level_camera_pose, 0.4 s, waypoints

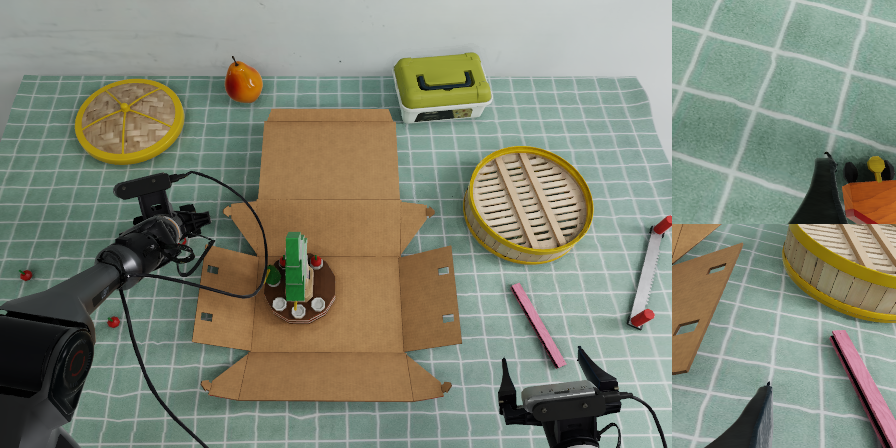R 297 739 172, 1 39 92, 97 -21 8, 100. L -292 808 440, -18 79 59, 96 0 28, 49. Camera 851, 0 88 47, 100 0 0
R574685293501539592597479508100 L427702360482579559596500528049

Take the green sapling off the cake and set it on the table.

L427701359482579558596501529050
